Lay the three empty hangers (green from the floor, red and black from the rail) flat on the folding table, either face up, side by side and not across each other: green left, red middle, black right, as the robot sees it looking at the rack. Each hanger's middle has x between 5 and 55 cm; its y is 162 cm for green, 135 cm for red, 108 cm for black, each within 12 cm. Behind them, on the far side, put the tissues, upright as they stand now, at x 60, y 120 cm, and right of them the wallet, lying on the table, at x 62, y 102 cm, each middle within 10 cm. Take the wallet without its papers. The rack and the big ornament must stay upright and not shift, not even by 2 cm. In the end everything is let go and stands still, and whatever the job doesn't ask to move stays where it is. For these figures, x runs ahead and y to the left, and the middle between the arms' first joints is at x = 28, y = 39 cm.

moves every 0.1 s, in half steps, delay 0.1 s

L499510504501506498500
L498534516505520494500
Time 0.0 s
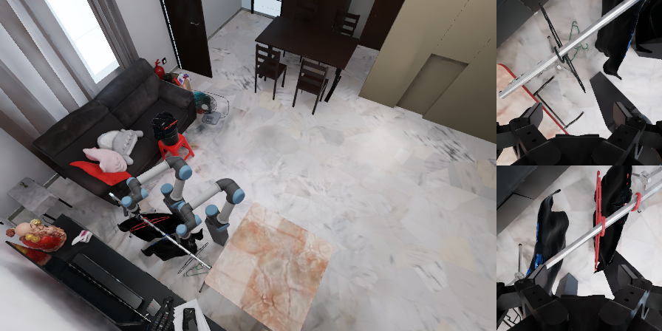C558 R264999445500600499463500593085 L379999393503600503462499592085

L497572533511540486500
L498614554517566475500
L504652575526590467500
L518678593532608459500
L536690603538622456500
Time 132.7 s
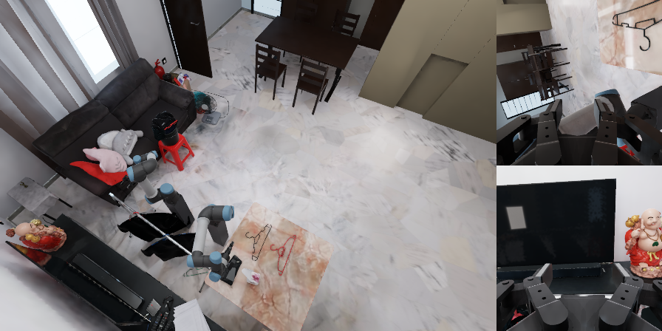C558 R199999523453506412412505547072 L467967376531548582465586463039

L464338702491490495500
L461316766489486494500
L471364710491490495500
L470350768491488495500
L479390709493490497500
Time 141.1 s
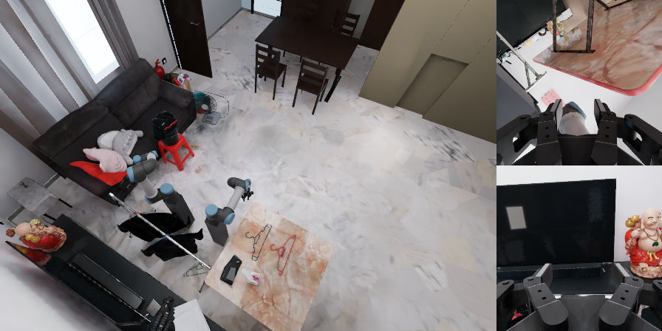C558 R199999523453506412412505547072 L491999527493469405588454509039

L500674346513518518500
L484718293518522525500
L482666337513518518500
L462704285520522523500
L466654334515516517500
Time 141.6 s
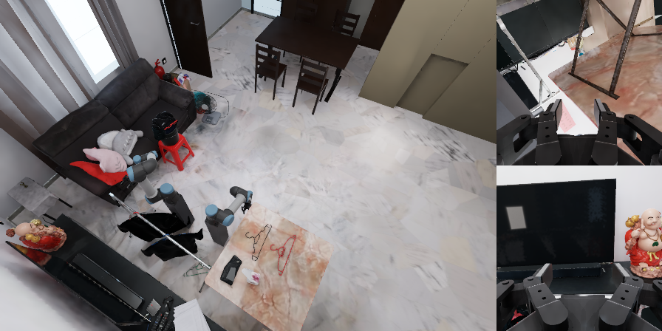C558 R199999523453506412412505547072 L490999500486475404593464496039

L441686286519520521500
L450640335516516515500
L426666292518518519500
L440624342514514514500
L413644305518516517500
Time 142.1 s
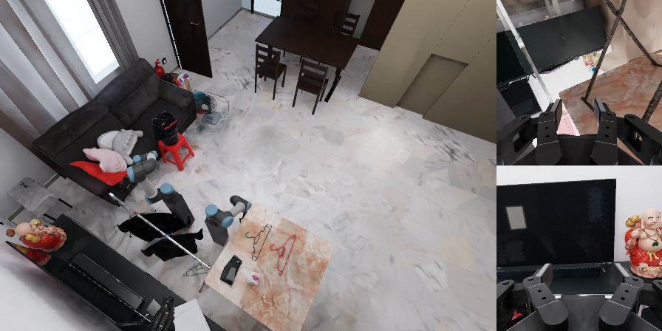C558 R199999523453506412412505547072 L483999472479481404595475484039

L389652280521518519500
L405622321516514515500
L388624310518516517500
L383614317518514517500
L378606323517514514500
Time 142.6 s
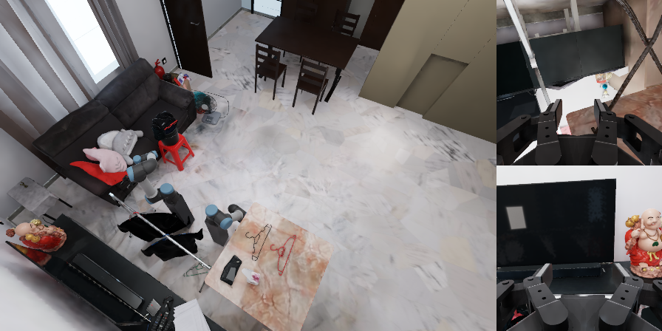C558 R199999523453506412412505547072 L469999443473487405596485475039

L386590345516512512500
L410566382513510510500
L440542424508506506500
L465524457505504504500
L483514479
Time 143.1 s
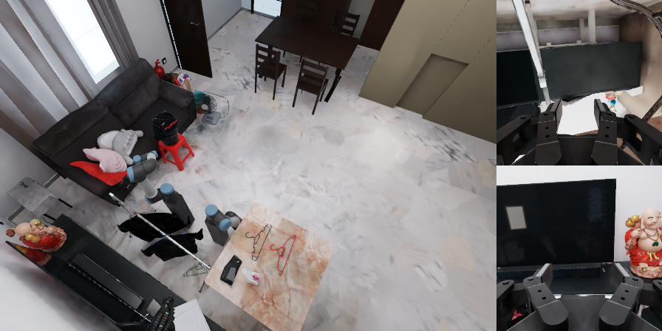C558 R199999523453506412412505547072 L453999421468492406595493469039

L493508492
L498504499
hold
hold
L498500499500502500500
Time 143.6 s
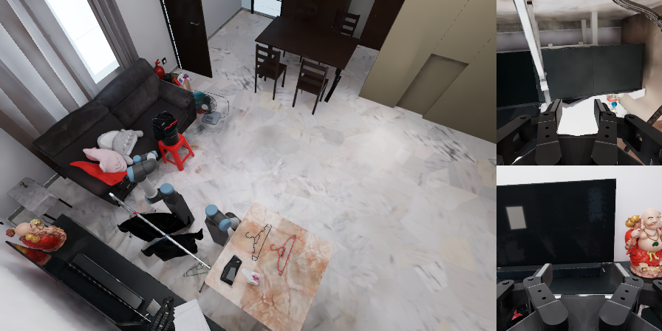C558 R199999523453506412412505547072 L452999419468492406595494468039

L489496488500508500500
L473490473498518503500
L451482456495528503500
L429472441492538507500
L405464429491548508500
L383458425490558513500
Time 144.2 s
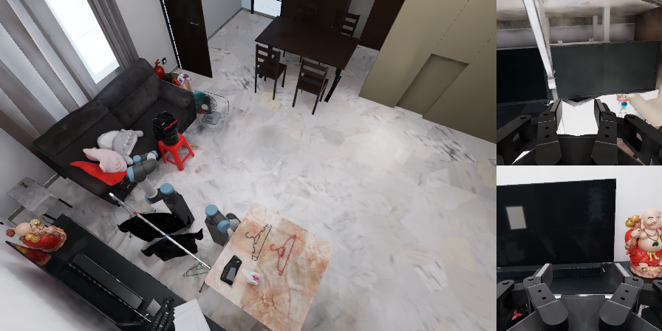C558 R199999523453506412412505547072 L446999414458490410591495458039

L362452426490564515500
L343448431492570517500
L328446442492574519500
L320444456492576519500
L318444472495574519500
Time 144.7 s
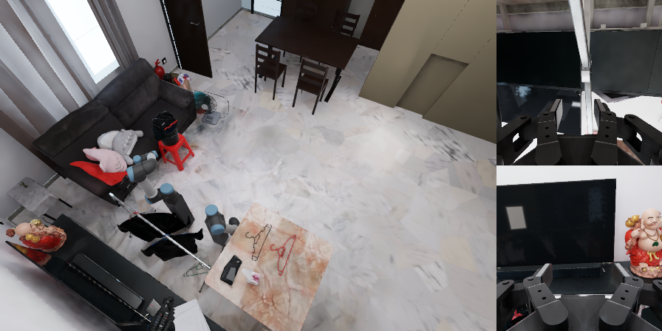C558 R199999523453506412412505547072 L425999403432481429572499431039

L321444487498572519500
L329446502499568517500
L345450514500562516500
L366456521502554514500
L393464522501544511500
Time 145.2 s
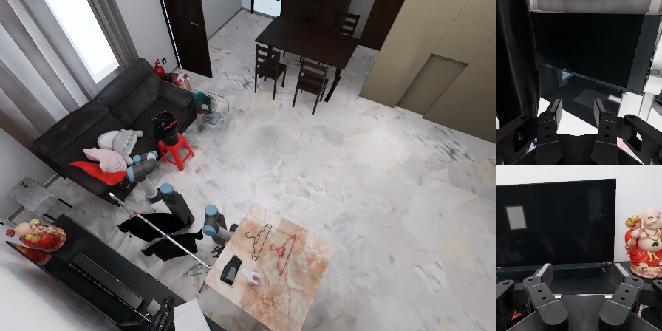C558 R199999523453506412412505547072 L399999401413473458542503409039

L421472519501532508500
L452482513501520506500
L474488507500512503500
L489492504500506503500
L497496500
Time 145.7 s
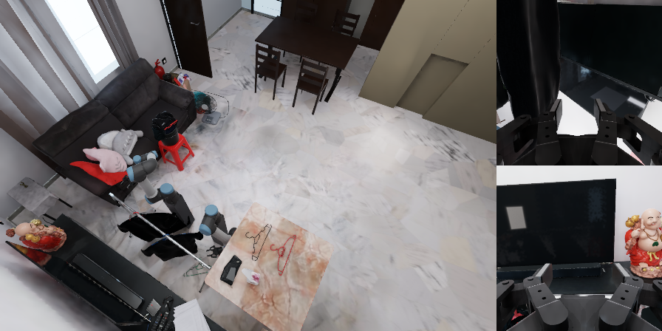C558 R199999523453506412412505547072 L387999404409469473527506404039

hold
hold
hold
hold
L500498497
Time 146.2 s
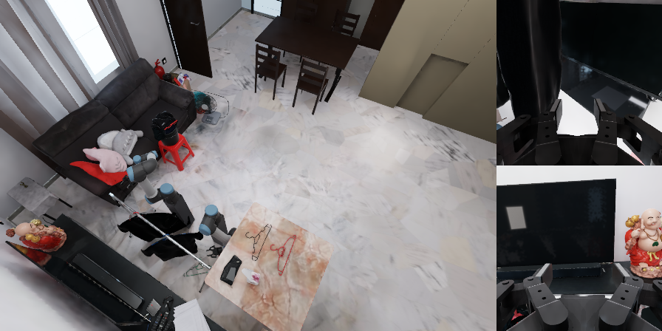C558 R199999523453506412412505547072 L387999404409469474526506404039

L493498487
L483498473501498498500
L469498455503496500500
L452498439506494499500
L433502424508494496500
L412510414511494493500
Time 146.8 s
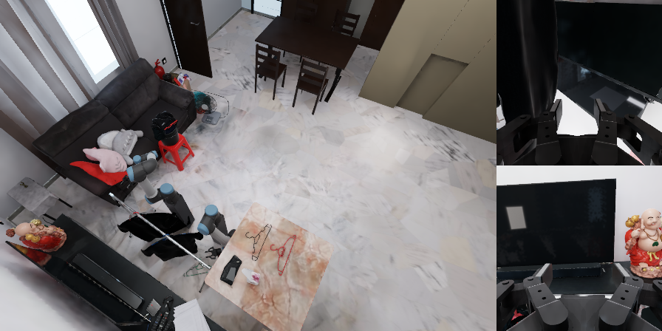C558 R199999523453506412412505547072 L383999399409469472527507404039

L390520410513494490500
L371532412515494484500
L354544420516496480500
L342556432517496473500
L331568449516498467500
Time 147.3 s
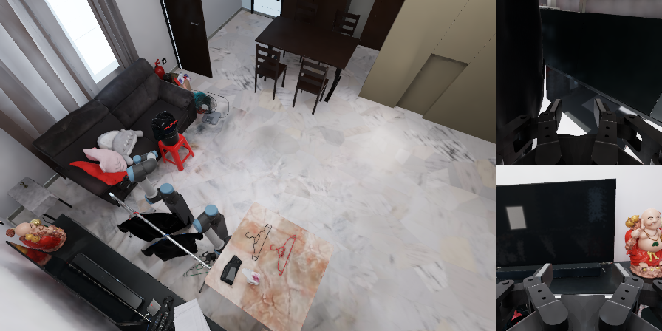C558 R199999523453506412412505547072 L367999386409476467531511406039

L328578468514502463500
L331586488512504459500
L340588505511506458500
L354586519508508458500
L376576527504508463500
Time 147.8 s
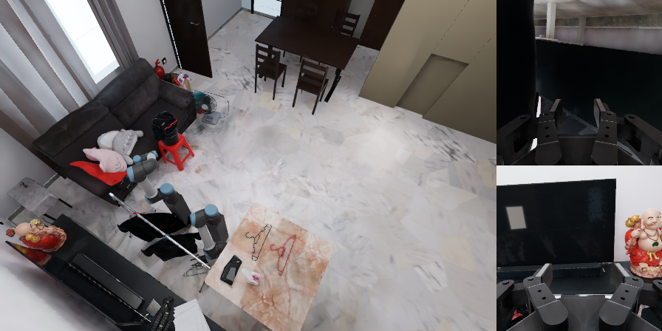C558 R199999523453506412412505547072 L342999381406496467533513406039

L401564528503508467500
L429548525502506476500
L455532518500504484500
L476518511500502490500
L488510506
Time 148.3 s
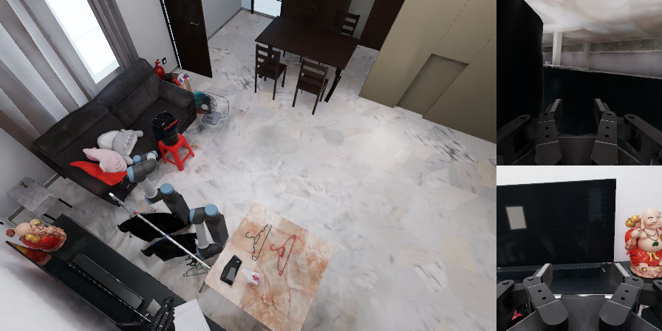C558 R199999523453506412412505547072 L328999385405512470531509405039

L495504503
hold
hold
L502504491500498497500
L506522474500494490500
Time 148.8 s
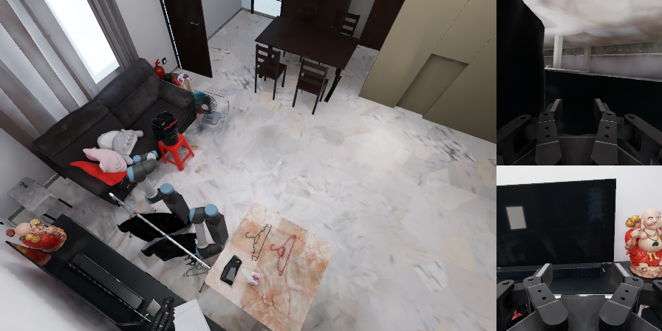C558 R199999523453506412412505547072 L327999385405513470531509405039

L514548447503490480500
L523582423505486465500
L534618409508484448500
L546654411511488432500
L557680428515496417500
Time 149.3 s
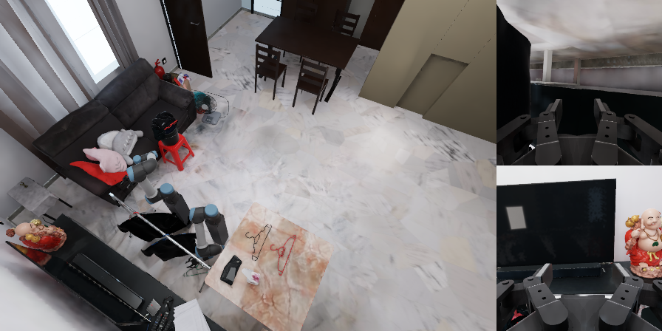C558 R199999523453506412412505547072 L329999377410526465537506407039

L571696457518508410500
L580696490522522405500
L586684520525532408500
L586658543526540416500
L579626555525540430500
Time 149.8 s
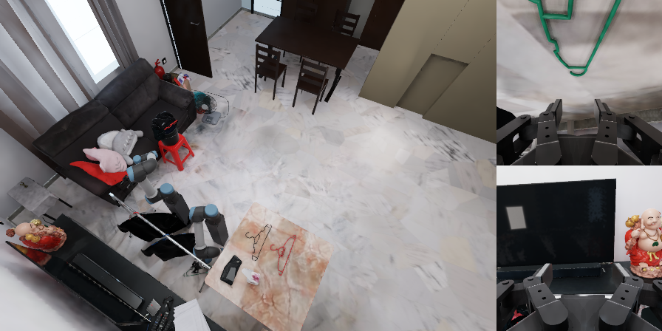C558 R199999523453506412412505547072 L339999370430566473534498406039

L563590550518534448500
L543556537513524467500
L525530523508514481500
L513514510505508491500
L506506505
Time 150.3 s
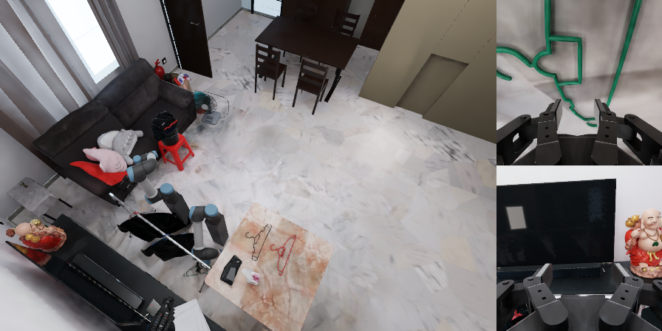C558 R199999523453506412412505547072 L348999377447584490519500402039

hold
hold
hold
hold
hold
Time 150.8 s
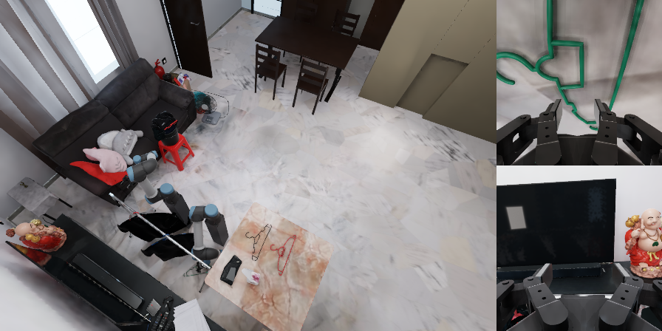C558 R199999523453506412412505547072 L348999378448585491517501401039

L500502497500498500487
L500504497500498500487
L500506497500498500487
L501508498
L500508503
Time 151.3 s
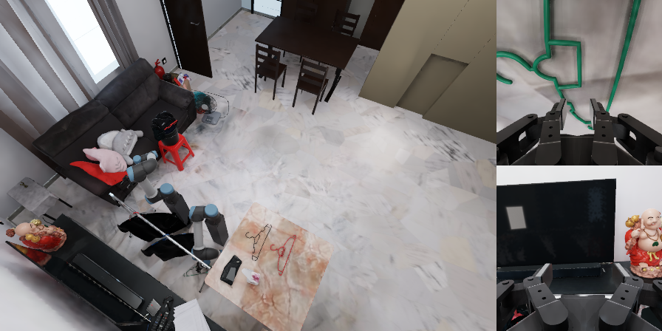C558 R199999523453506412412505547072 L348999377448585491518500402028

L502510504
L501510506
L502512507
L502512507
L502512507
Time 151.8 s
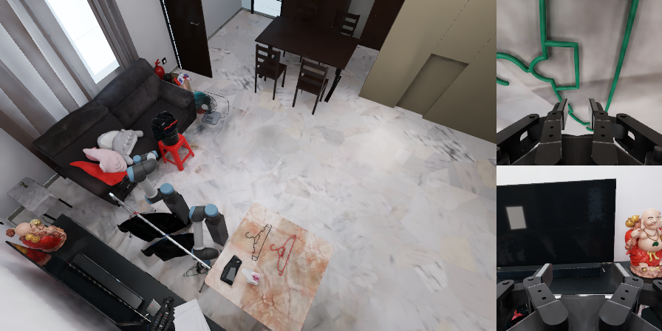C558 R199999523453506412412505547072 L348999376448585491518500402026

L502512507
L502512507
L502512507
L502512507
L501512506
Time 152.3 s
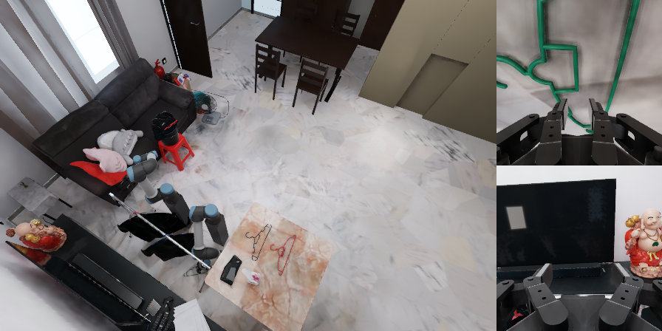C558 R199999523453506412412505547072 L349999376448585491518500402026

L499512507
L499512507
L501512508
L501512508
L501514508
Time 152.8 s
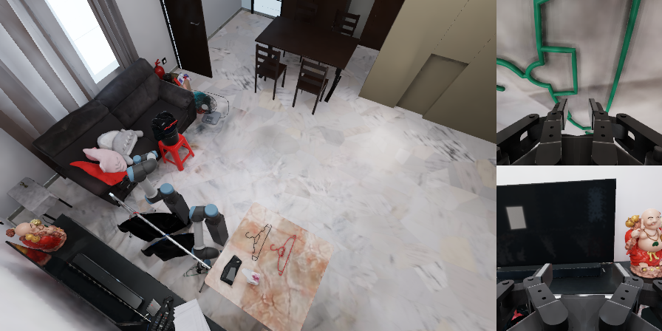C558 R199999523453506412412505547072 L349999375448585491518500402026

L501512508
L501512508
L501510508
L501510508
L501510508
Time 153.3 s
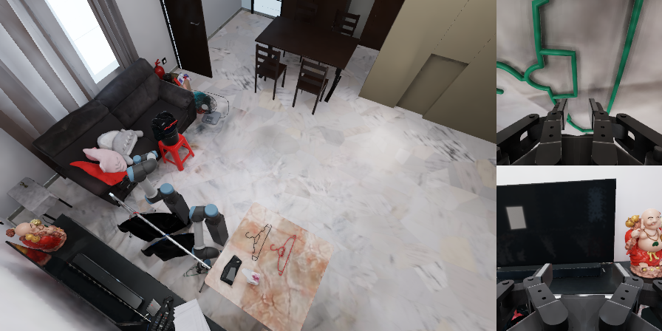C558 R199999523453506412412505547072 L349999375448585491518500402026

L501512508
L499512507
L499512507
L499512507
L501512508
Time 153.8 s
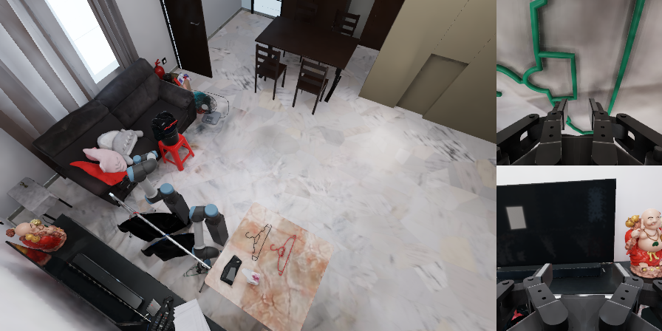C558 R199999523453506412412505547072 L349999375448585491518500402026

L500512510
L500512510
L500512510
L500512510
L500512510
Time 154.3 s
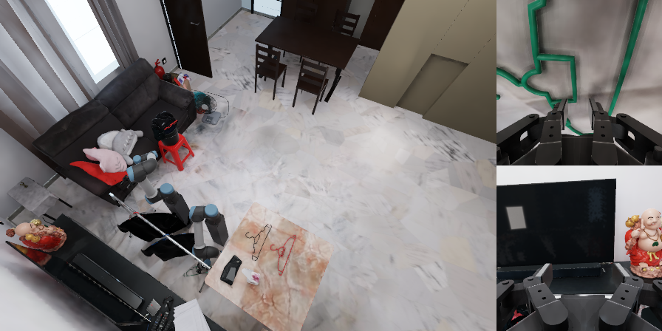C558 R199999523453506412412505547072 L349999375448585491518500402026

L500512510
L499510507
L499510507
L499512507
L500512510
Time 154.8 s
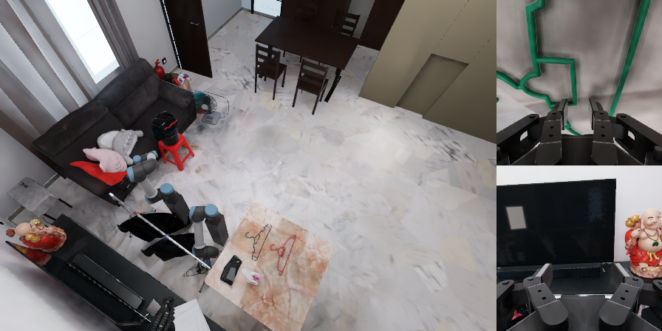C558 R199999523453506412412505547072 L349999375448585491518500402026

L500512510
L500512510
L500500500
L500500500
L500498500
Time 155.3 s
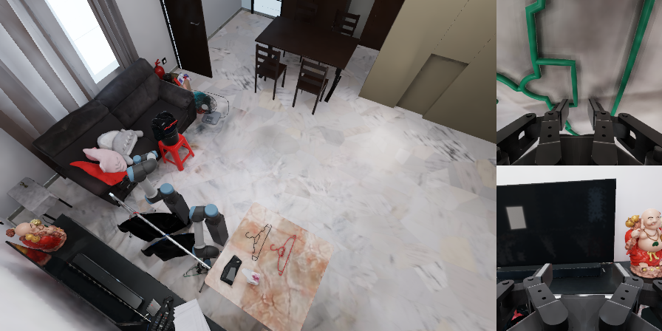C558 R199999523453506412412505547072 L349999375448585490518500402026

L502498501
hold
hold
L500498503500500500473
L502500501498500499473
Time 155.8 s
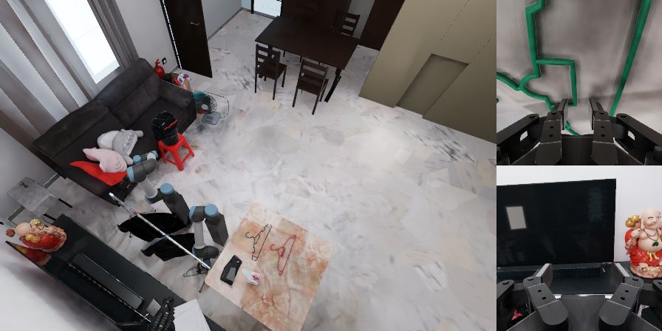C558 R199999523453506412412505547072 L349999375448585491518501402026

L500500500497500500473
hold
L500500500500500500486
L500502503500500500493
L499502504500500500493
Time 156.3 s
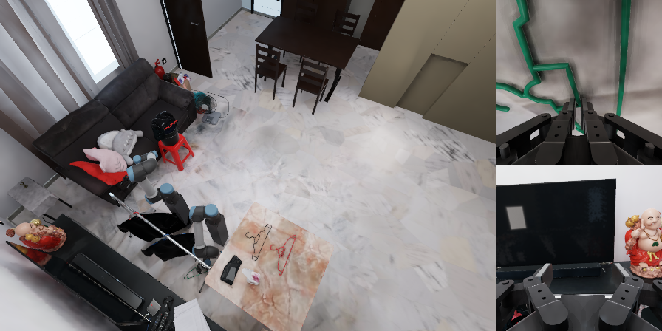C558 R199999523453506412412505547072 L349999374448585490518500402007

L499502504500500500493
L499502504
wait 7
L500494503
L500488503
L503486510
L506484512
L507482513
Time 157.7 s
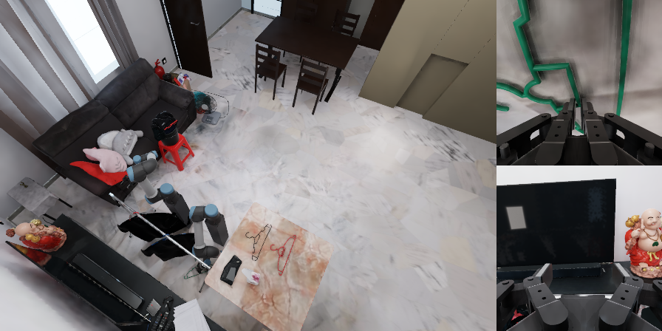C558 R199999523453506412412505547072 L349999376448585490518500402007

L509484515
L509484515
L507486513
L507486511
L507488508
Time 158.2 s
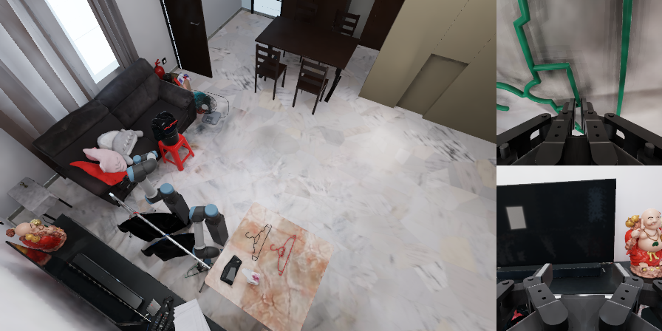C558 R199999523453506412412505547072 L350999379448585490518500402007

L506488505
L506488505
L505490504
L505490504
L503490502
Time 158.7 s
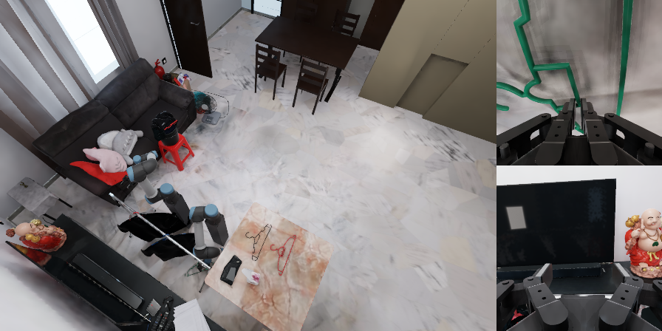C558 R199999523453506412412505547072 L351999381448585490518500402007

L504490501
L504492501
L503492500
L503492500
L503492500
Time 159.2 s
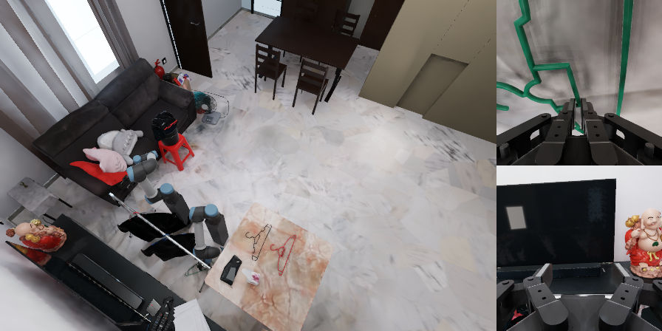C558 R199999523453506412412505547072 L352999383448585490518500402007

L504492498
L504492498
L504492498
L503492500
L503492500
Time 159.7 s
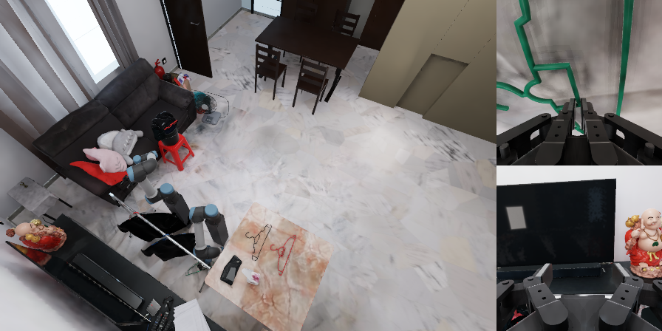C558 R199999523453506412412505547072 L352999384448585490518500402007

L503492500
L502494497
L501494496
L501496493
L501496493
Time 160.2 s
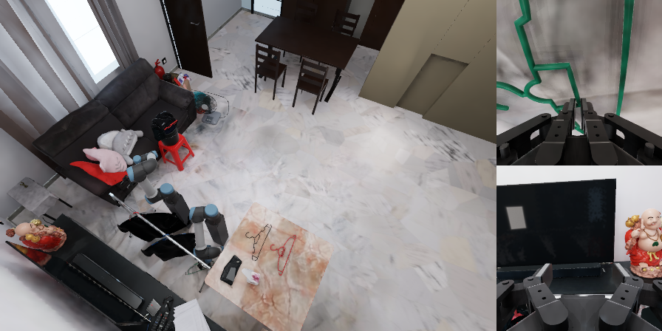C558 R199999523453506412412505547072 L352999385448585490518500402007

L501496493
L499496494
L501498496
hold
hold
hold
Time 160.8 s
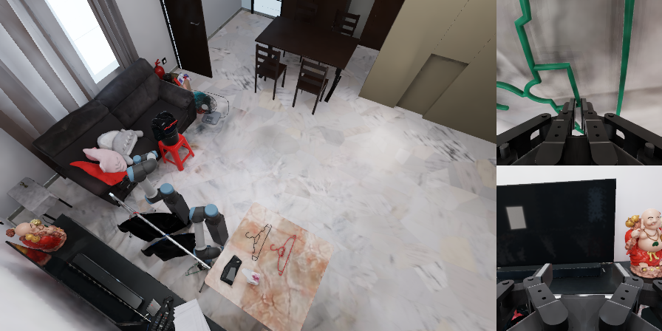C558 R199999523453506412412505547072 L352999383448585490518499402007

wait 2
L497494495499498504493
L484476475494490513493
L472444449485478529493
L457404422477466545493
L448360408469458565493
L443320411465456579493
L445290431464462589493
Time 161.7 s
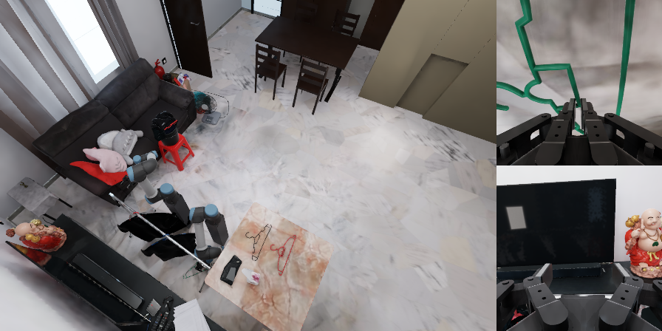C558 R199999523453506412412505547072 L348999374437573476531495405007

L450274460465474592493
L457276496469486587493
L463296527472498577493
L471330546477506564493
L478376549484510546493
